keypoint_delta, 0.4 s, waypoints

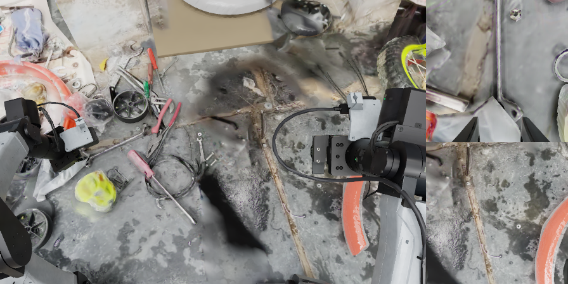R 244 547 223, -1 88 47, 100 1 2, 98. L -367 784 315, 24 93 27, 47 13 -87, 31. Camera 859, 0 91 40, 100 0 0

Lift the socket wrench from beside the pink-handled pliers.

L523545536502499488504507480
